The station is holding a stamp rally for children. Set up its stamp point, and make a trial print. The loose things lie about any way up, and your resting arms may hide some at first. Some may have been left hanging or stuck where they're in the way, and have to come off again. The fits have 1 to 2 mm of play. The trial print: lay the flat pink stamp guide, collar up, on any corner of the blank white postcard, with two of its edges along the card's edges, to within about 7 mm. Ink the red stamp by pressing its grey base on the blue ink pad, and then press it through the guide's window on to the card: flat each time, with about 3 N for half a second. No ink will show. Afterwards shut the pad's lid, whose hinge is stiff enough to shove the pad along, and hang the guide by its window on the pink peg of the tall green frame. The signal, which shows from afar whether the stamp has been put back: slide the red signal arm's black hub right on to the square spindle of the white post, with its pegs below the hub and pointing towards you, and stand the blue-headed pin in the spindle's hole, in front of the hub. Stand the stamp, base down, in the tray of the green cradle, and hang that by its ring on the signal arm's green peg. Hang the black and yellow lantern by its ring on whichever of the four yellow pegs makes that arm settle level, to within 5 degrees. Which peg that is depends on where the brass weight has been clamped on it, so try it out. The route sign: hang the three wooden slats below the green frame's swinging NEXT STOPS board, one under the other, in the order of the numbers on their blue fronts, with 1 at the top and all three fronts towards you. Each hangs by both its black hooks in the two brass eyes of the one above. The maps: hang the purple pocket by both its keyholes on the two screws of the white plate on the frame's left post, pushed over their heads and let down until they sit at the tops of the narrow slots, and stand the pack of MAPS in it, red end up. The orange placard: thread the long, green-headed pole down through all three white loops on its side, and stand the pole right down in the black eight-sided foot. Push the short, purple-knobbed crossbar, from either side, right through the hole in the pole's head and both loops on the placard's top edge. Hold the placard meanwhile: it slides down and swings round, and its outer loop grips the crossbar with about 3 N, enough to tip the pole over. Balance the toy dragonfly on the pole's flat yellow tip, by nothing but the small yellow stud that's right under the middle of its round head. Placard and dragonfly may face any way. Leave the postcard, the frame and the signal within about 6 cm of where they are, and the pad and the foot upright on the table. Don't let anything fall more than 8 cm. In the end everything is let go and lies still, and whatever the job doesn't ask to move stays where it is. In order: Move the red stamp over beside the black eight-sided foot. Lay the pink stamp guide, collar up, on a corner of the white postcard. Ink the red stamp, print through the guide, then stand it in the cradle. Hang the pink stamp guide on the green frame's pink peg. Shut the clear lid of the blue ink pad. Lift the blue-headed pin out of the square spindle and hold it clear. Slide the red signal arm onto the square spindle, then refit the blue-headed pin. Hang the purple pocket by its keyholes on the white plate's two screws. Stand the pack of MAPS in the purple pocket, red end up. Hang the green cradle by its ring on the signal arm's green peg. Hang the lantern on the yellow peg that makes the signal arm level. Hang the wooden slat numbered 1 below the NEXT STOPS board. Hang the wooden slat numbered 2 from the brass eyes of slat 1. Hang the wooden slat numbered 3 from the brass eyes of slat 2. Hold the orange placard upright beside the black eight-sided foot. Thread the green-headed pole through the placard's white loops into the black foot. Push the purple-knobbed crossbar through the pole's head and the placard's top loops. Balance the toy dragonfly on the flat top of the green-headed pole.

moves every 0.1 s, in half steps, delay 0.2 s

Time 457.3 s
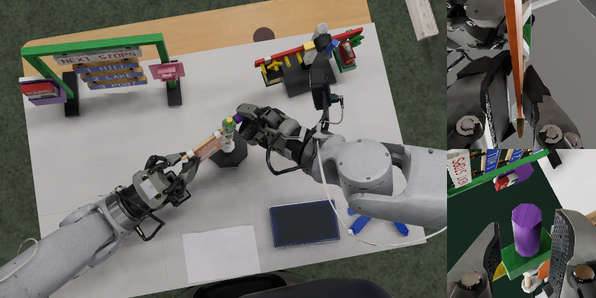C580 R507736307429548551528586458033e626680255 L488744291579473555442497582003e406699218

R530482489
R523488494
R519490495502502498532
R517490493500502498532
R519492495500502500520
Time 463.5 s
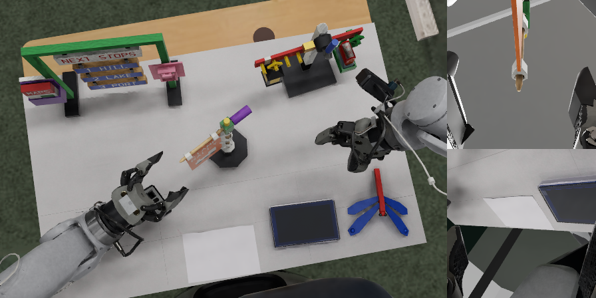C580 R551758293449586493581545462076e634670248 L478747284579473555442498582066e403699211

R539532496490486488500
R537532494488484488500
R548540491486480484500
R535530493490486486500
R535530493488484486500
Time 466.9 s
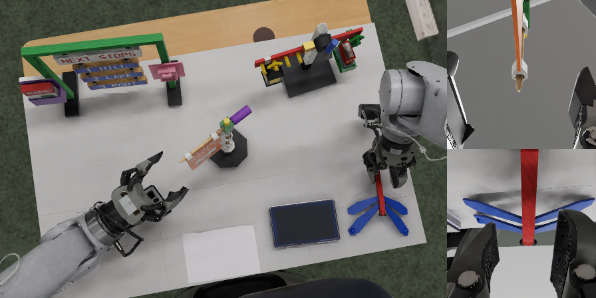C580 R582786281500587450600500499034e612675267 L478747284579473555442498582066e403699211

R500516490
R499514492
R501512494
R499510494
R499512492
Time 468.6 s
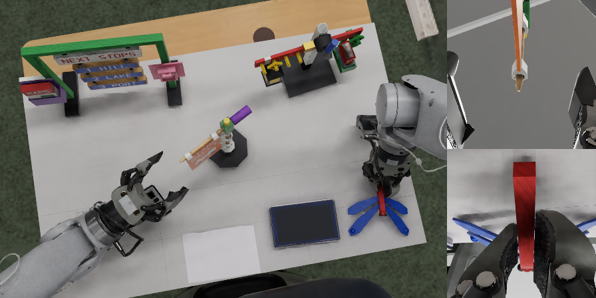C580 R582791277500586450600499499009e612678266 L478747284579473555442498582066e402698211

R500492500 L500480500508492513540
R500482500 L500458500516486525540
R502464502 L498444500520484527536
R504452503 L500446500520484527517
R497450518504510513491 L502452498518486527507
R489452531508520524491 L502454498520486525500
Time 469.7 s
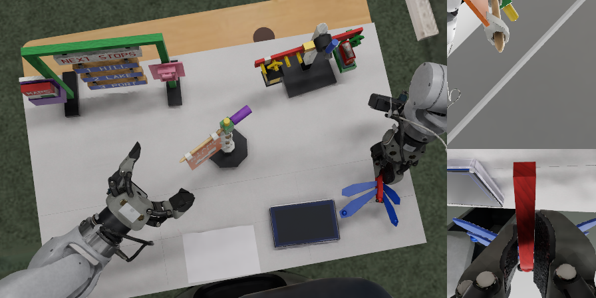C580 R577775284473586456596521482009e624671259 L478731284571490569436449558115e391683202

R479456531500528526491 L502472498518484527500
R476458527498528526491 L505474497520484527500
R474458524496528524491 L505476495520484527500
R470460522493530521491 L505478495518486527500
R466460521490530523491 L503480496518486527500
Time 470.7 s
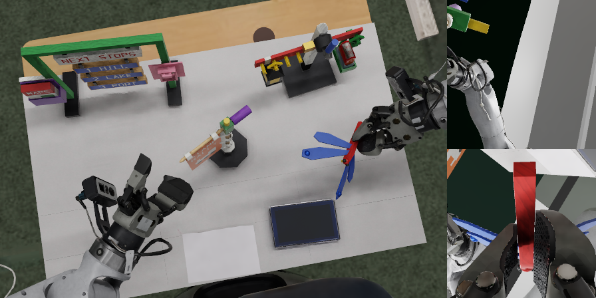C580 R559753297424561478559551438009e632671250 L478720284552496585464408518115e388678198

R453464505480528511491 L515488496518488525500
R451466500481530507491 L513490496518486525500
R452466498479530503491 L513490496518486525500
R454468495478528501491 L513494494518486525500
R454468495478528501491 L513494496518486525500
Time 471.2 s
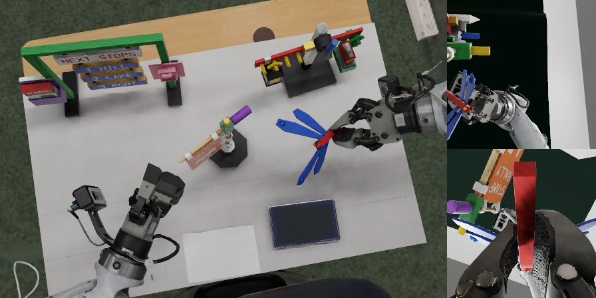C580 R545743299414550493531541414009e635671246 L477718284539493592493400496115e390683199

R454468495478528497491 L513496496518486525500
R455470493481528495491 L511496498518486525500
R455468493481528493491 L511498498518486525500
R457472491479526491491 L511498498518486525500
R457470491481526489491 L511498496518486525500
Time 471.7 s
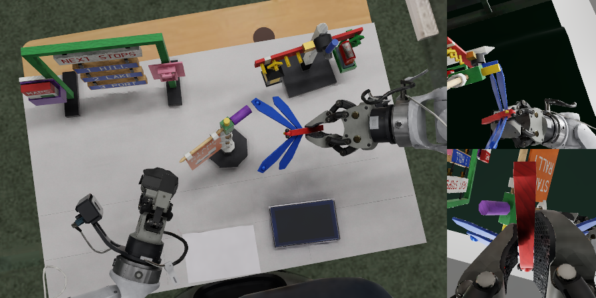C580 R535737299415552505509523403009e637670243 L477717283529487595518403481115e394689201

R457472491484526487491 L511498496518486527500
R457472489484524485491 L511500498510494514500e514526490
R459472489484526483491 L510502500e507518483
R459472489486524484491 L506500501
R459474488487524482491 L506498499
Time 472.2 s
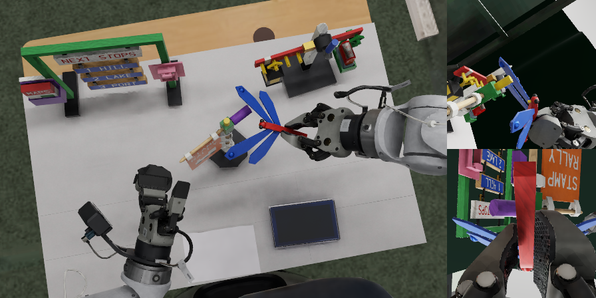C580 R525732298425565516483505402009e636668245 L478716282521478595542414470115e398696202

R461476490487524480491 L506498499
R461474488489520482491e456512548 L506498499
R473482494496510489491e471526528 L506498499
R475488492495510491491 L504498499e503510484
R483492493492516487491 Le503510482
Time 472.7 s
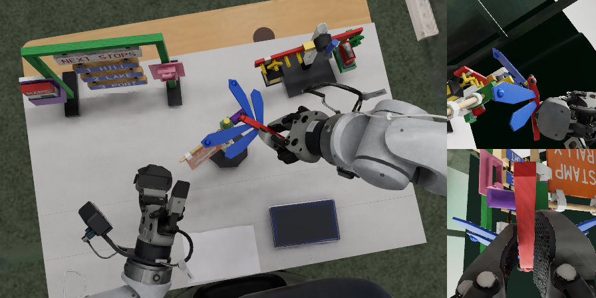C580 R517727296444579524459498409009e628666256 L478717282521478595542414471115e398697201

R477484494494514489491e460518532
R482490497497508493491
R486494496497506493491
R490494498496510489491
R486490498498510489491e462522522
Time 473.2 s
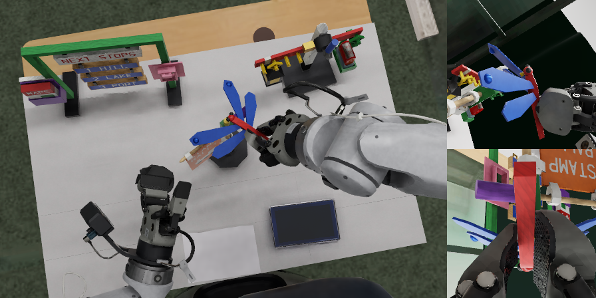C580 R513724295454585525449498414009e620670262 L478716282521478595541414470115e398698199

R484490497498510489491e460530520
R483494493495508493491 Le502506486
R488496498 Le502506486
R497496504
R501498504
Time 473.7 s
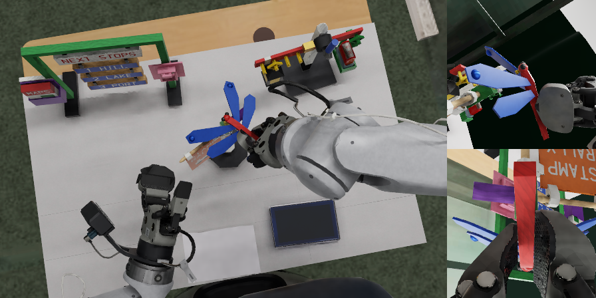C580 R511723294465590525441500419009e612673268 L479716282522477595541414470115e398698198

hold
hold
hold
hold
hold
hold
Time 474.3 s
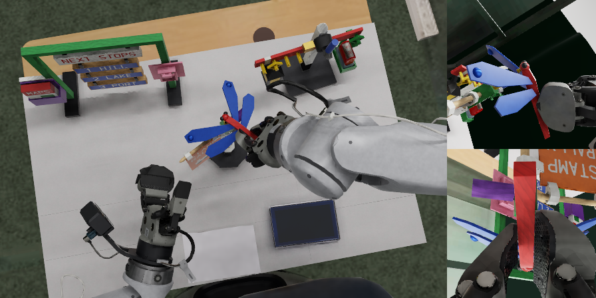C580 R510723294465590525441500419009e611673268 L479716282521477595541414470115e398699197

hold
R502506498
R504510499
R503510496
R501510496e499530494
R498512498e497534493
R495510493
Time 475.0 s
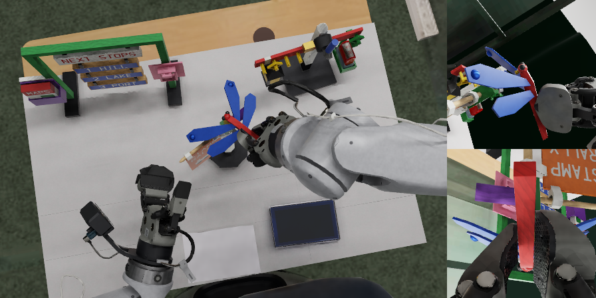C580 R511724295466590526441501419009e612674268 L478716282521477595541414470115e398699197

R497504493
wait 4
R498504498
R496506497
R498506498
R498506498
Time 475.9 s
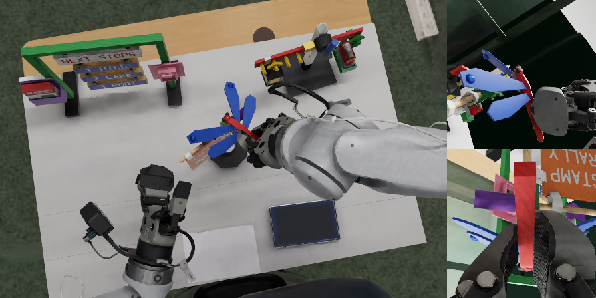C580 R511725294465590526441500419009e611677267 L478716282521477595541414470115e398699197

hold
Re498512498
Re498512498
hold
hold
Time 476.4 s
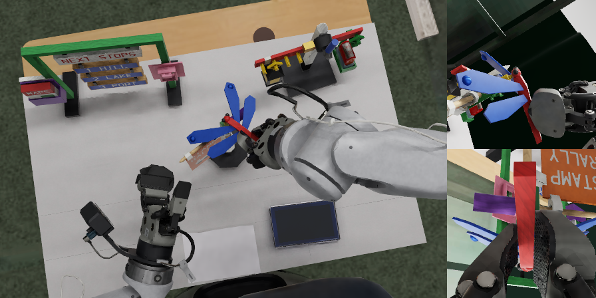C580 R511726294465590526441500419009e611679267 L478716282521477595541414470115e398699197

hold
R500500500500500500527
R500500500500500500527
R504492499500500500521
R507484497
R511472496
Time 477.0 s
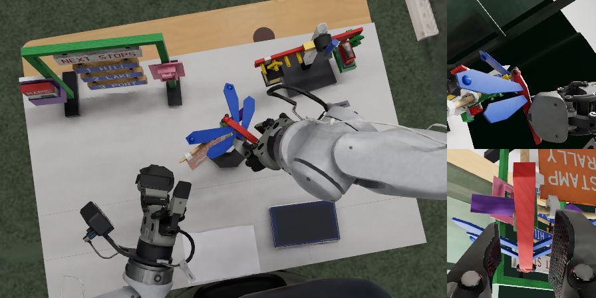C580 R511726293465590525441500419033e611679266 L478716282521477595541414470115e398699197

R515464494
R519452493502502500531
R522446489502502500531
R513464496502500500519
R506486503
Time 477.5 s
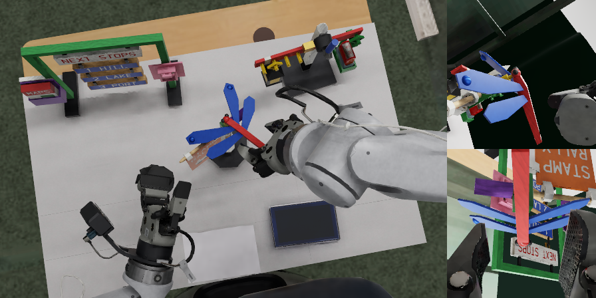C580 R514718290465590525441500419055e613676266 L478716282521477595541414470115e398699197

R504498503
R504498503
R504498503
hold
hold
hold
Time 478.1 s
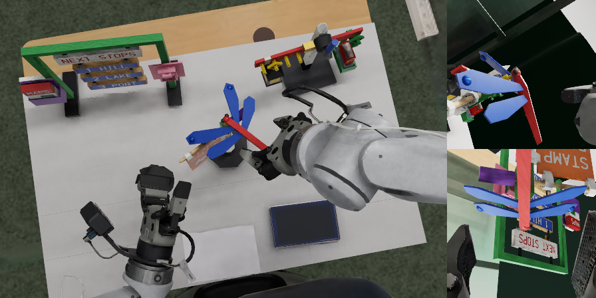C580 R515715290465590525442500419066e614674266 L478716282521477595541414470115e398698197

hold
R507482495500500500514 L503484484
R512464488500500500514 L505466468
R514454488502500500509 L507460459
R516454490 L507460459
R509472495 L505470468
R502488500 L503480480
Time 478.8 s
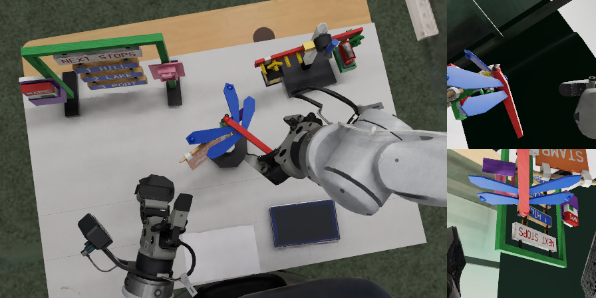C580 R518708288466591525442500419080e616672265 L479710276521477595541414470115e397697195

L502488486
L502490488e501502482
L502492488e501502482
L500492490
L502490490
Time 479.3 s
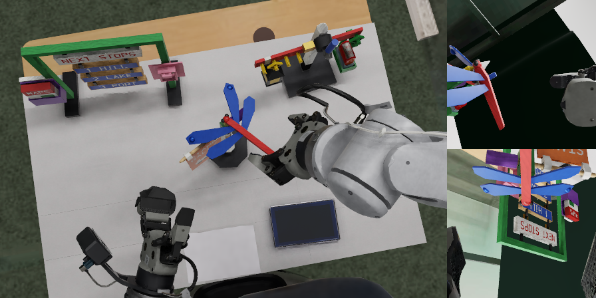C580 R518706288465590526441501419080e616670265 L480705272522477595541414470115e395695192

L501492494
L501498496
hold
hold
hold
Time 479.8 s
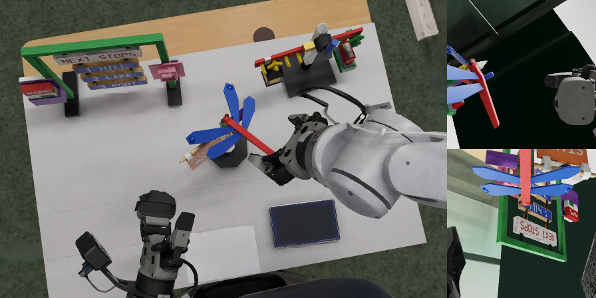C580 R518706288465590526441501419080e616670265 L481704270521477595541414470115e395695190

hold
hold
hold
hold
hold
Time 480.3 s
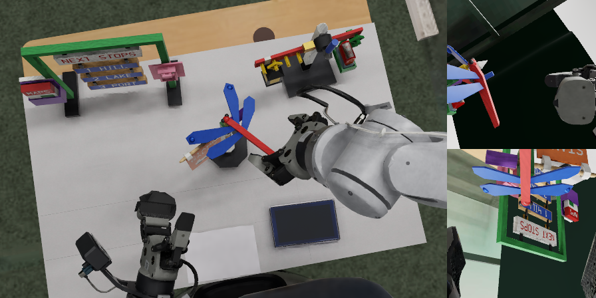C580 R518706288465590526441501419080e616670265 L480704270521477595541414470115e395695190

hold
hold
hold
hold
hold
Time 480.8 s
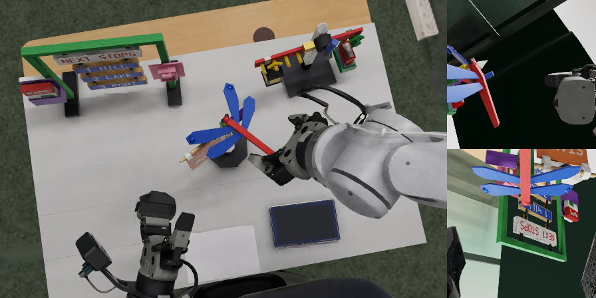C580 R518706288465590526441501419080e616670265 L480704270521477595541414470115e395695190

done
